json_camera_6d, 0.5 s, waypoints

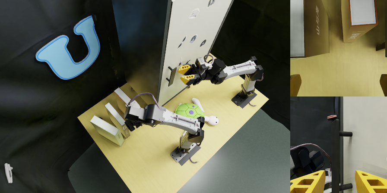R 173 -105 894, -86 4 -51, -29 -86 43, 34. L -44 117 1020, -30 9 95, 77 -57 29, 94. Camera 1264, 0 -45 -89
{"right": {"position": [0.173, -0.105, 0.894], "rotation": [0.416, -0.516, -0.749, -0.295, -0.856, 0.426], "gripper": 0.034}, "left": {"position": [-0.044, 0.117, 1.020], "rotation": [-0.566, -0.818, -0.098, 0.769, -0.567, 0.294], "gripper": 0.094}}

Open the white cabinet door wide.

{"right": {"position": [0.124, -0.086, 0.882], "rotation": [0.444, -0.505, -0.740, -0.252, -0.863, 0.438], "gripper": 0.034}, "left": {"position": [-0.044, 0.117, 1.020], "rotation": [-0.566, -0.819, -0.098, 0.769, -0.567, 0.294], "gripper": 0.094}}
